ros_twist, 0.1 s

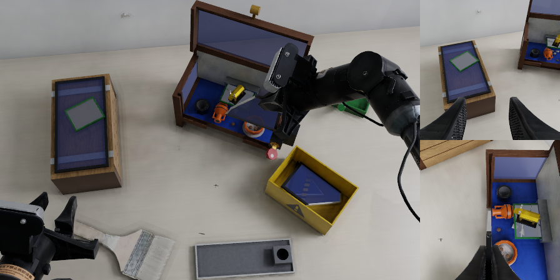R 434 -126 208, 32 58 -75, 87 -49 0, 4. L 258 227 282, 86 -23 -46, -28 -96 -2, 38. Camera 4 33 950, 44 -6 -89, -13 -99 0

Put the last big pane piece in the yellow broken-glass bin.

right_twist: {linear: {x: -0.149, y: -0.019, z: 0.139}, angular: {x: -0.02, y: -0.14, z: -0.06}}
right_gripper: {position: 0.000}
left_twist: {linear: {x: 0.000, y: 0.000, z: 0.000}, angular: {x: 0.00, y: 0.00, z: 0.00}}
left_gripper: {position: 0.038}
